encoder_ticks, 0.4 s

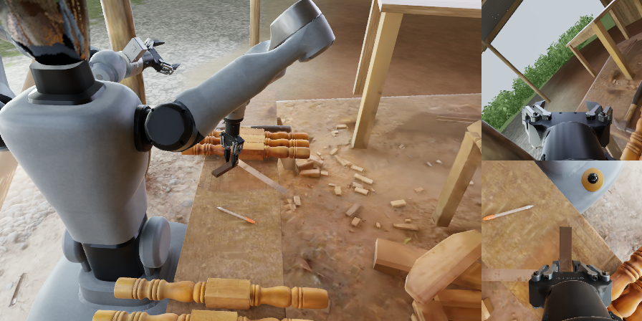R joints -100 -37 42 118 14 12 -51, 334 -294 65, -5 6 -100, 66 75 1, 27. L joints 119 64 -97 -129 -104 19 -65, 517 -80 391, 91 -38 -16, -39 -63 -67, 90. Camera -623 -392 781, 80 5 -59, 6 -100 0
909,1623,2524,3388,2202,2184,1465,27,3399,2776,949,582,865,2265,1310,90

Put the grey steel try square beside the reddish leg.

804,1545,2611,3310,2157,2293,1502,0,3404,2778,955,582,853,2270,1310,90
